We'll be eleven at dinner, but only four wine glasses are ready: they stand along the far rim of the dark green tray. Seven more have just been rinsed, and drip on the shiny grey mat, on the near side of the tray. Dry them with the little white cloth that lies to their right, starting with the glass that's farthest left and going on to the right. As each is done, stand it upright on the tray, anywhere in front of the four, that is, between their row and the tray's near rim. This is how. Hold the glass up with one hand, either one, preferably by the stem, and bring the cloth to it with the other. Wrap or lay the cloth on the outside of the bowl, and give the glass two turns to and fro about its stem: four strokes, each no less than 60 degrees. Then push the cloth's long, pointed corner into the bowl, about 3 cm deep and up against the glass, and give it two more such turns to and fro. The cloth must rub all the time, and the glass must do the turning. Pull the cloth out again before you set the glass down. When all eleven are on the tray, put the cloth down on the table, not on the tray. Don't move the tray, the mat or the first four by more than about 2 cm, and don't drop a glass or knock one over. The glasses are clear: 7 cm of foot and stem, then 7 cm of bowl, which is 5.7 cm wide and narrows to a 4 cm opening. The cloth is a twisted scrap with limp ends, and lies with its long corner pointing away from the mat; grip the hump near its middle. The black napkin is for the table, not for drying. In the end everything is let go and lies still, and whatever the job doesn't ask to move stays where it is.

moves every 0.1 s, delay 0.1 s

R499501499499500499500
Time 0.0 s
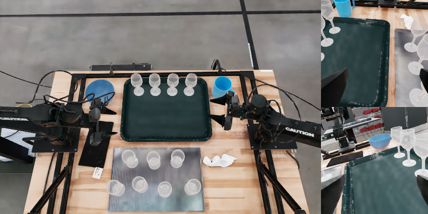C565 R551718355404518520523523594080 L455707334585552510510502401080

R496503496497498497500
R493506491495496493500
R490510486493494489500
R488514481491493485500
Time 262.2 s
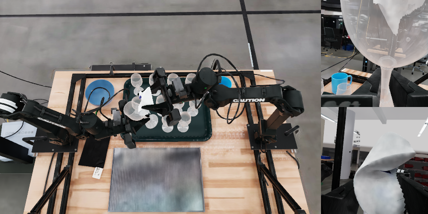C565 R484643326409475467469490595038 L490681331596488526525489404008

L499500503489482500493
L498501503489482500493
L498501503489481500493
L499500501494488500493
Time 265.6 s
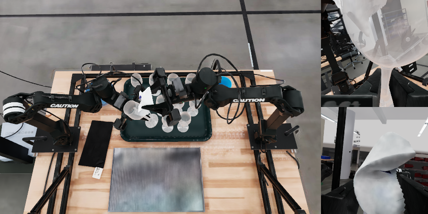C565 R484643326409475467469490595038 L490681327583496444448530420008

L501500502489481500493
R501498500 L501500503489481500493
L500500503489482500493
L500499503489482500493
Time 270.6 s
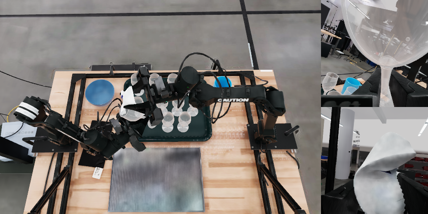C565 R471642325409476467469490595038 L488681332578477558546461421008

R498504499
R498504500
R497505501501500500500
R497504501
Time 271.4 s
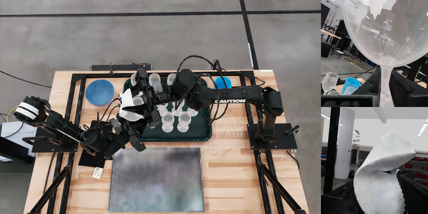C565 R470645325409476467469489595038 L488681332578477558546461421008

L501499499512512499493
L501499498515515500493
L501499497515516500493
R499502500 L500499498515516500493
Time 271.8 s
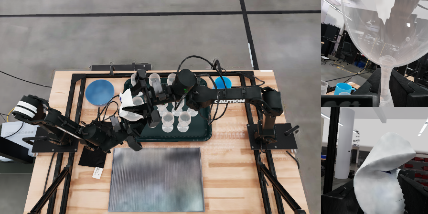C565 R470645326409476467469489595038 L489681331586469540533473409008

L500499498515515499493
L500500498515515500493
L500500497515515500493
L500500497516516500493
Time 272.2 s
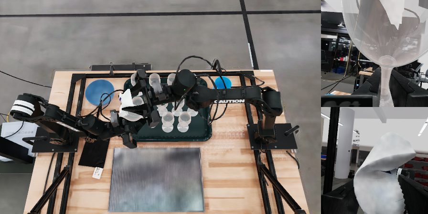C565 R469645326409476467469489595038 L489681330592464514512492401008

L500500496515516500493
L500499497515516500493
L500500497515515500493
L500500497515515499493
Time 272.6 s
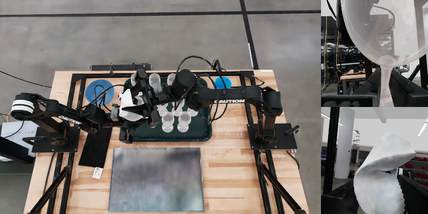C565 R469645326409476467469489595038 L489680329592464486489512401008

L500501497515515500493
L500500497515516500493
L500501497515516500493
L499501498515516500493
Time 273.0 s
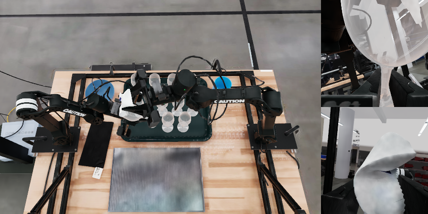C565 R469645326409476467469489595038 L489680328586469459469531410008

L499501498515516500493
L500500500503503500493
L501500501491490500493
L501500502485484500493
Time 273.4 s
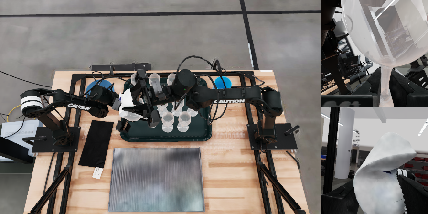C565 R469645326409476467469489595038 L489681327579476443456542421008

L500499503485484500493
L500499503485485500493
L500500503485485500493
L500500503485485500493
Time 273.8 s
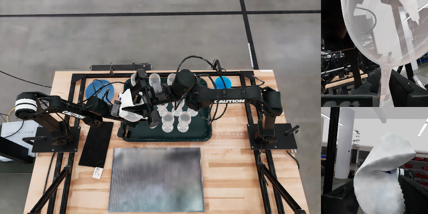C565 R469645326409476467469489595038 L490681328589467469476525406008

L500499503485485500493
L500500504485484501493
L500499503485484500493
L500500503485484500493
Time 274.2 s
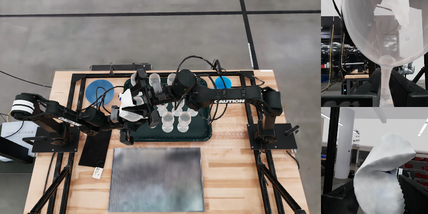C565 R469645326409476467469489595038 L489681330593463499500503400008

L500501503485485500493
L499500503485485500493
L499501503485484501493
L500500503485484501493
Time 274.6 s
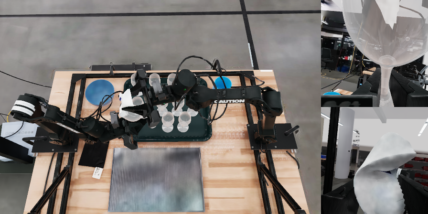C565 R469645326409476467469489595038 L489681330590465526522484404008

L500501503485485500493
L500501502485485500493
L499502503485484500493
L499501502491490500493
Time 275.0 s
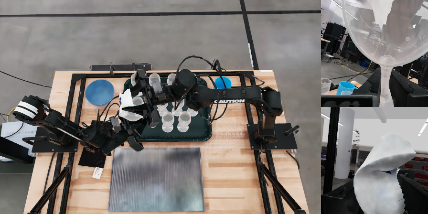C565 R469645326409476467469489595038 L489681331581473551542465416008

L500501500497497500493
hold
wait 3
L500498500506506500493
L501499499512513500493
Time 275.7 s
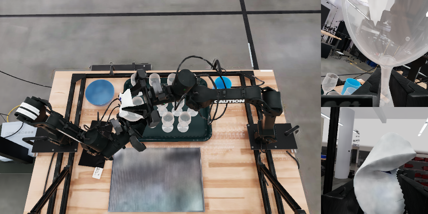C565 R469645326409476467469489595038 L488681332578476558547461421008

L501500498515516500493
L501499497515516500493
L500499497515515500493
L500500498515515500493
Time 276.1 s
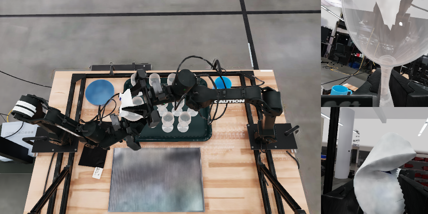C565 R469645326409476467469489595038 L489681331588467533527478406008

L500500497515515500493
L499500497515515500493
L499500496515516500493
L500499497515516499493
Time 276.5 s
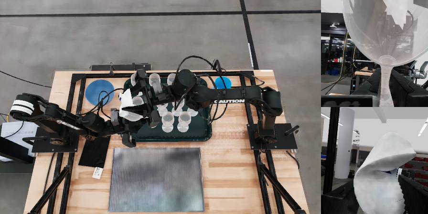C565 R469645326409476467469489595038 L490681330593464510509495401008

L500500497515516499493
L499500497515515500493
L499500497515515500493
L500500497515516500493
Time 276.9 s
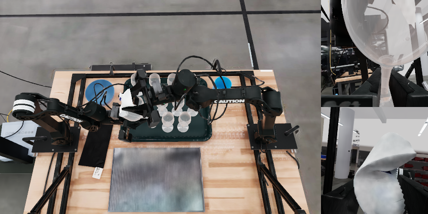C565 R469645326409476467469489595038 L489680329591465479484517403008

L500501497515516500493
L499501497515516500493
L499501498515515500493
L499501498515515500493
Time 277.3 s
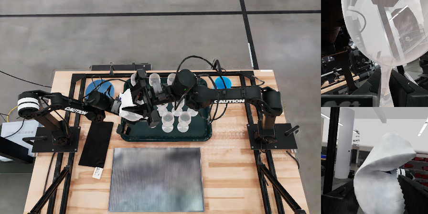C565 R469645326409476467469489595038 L489680328584471453464535414008

L500500499503503500493
L501500501491491500493
L501500502485485500493
L500499503485484500493
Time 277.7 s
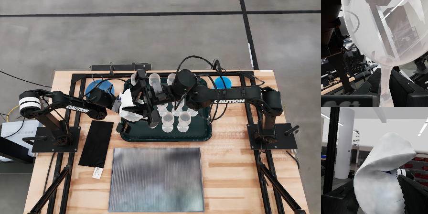C565 R469645326409476467469489595038 L490681328583472453463536414008

L500499502485484500493
L501500502485484500493
L500500503485485500493
L500500503485485500493
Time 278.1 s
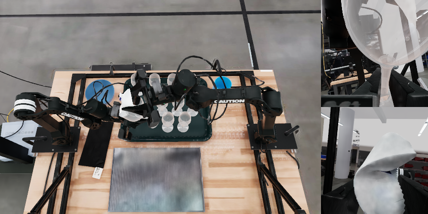C565 R469645326409476467469489595038 L490681329591465478484518403008

L499500503485485500493
L499500503485484500493
L500501503485485501493
L499501503485484501493
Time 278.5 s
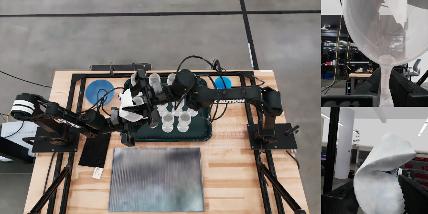C565 R469645326409476467469489595038 L490681330593463506505498400008

L499500502485485500493
L499501503485484500493
L500501503485485500493
L499501502485485500493
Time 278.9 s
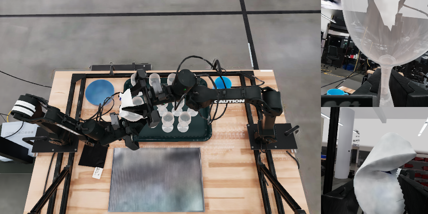C565 R469645326409476467469489595038 L489681331588467533527479406008

L499501503485484500493
L499501503485484501493
L499501502491491501493
L500501500497497500493
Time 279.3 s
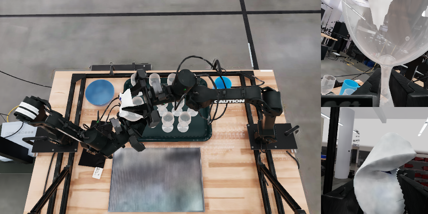C565 R469645326409476467469489595038 L489681332580474554544463418008

hold
hold
R504479500
R509458499
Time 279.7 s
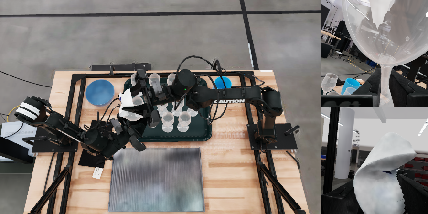C565 R469645326409476467469489595038 L488681332578476557546461420008

R522447499
R531450499
R520472500
R507490500
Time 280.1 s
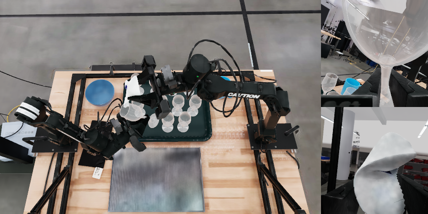C565 R478626325409475467469488594038 L489681332578476557546461420008

hold
hold
hold
hold
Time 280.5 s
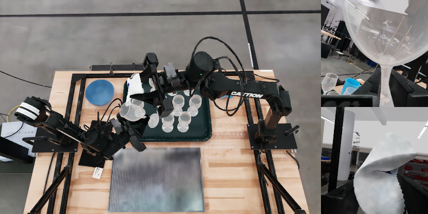C565 R478625325409475467469488594038 L488681332578476557546461420008

hold
L501509503502501503493
L503533509507503511493
L502562516511506520493
L496578520512508525493
L489577519509508525493
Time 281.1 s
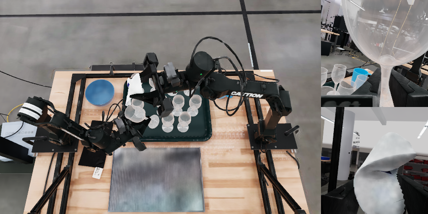C565 R478625326409476467469488595038 L489698336585486551548478415008

L488553513504505518493
L493524505501503508493
L498505501
hold
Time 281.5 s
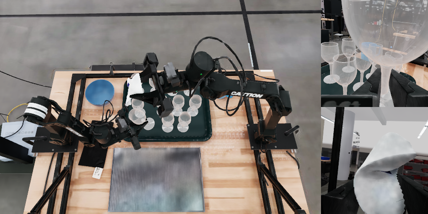C565 R478625326409476467469489595038 L485715341589501545545492411008

hold
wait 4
L503509502501501504493
L508530509501503511493
L511554516500505518493
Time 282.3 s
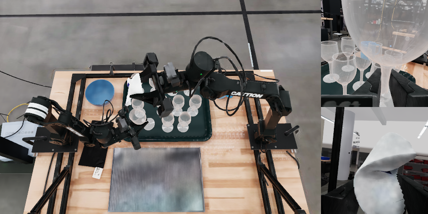C565 R478625326409476467469489595038 L486718341590504544544494410008

L508570520498506523493
L502568518495506522493
L498549512495504515493
L499521505498502506493
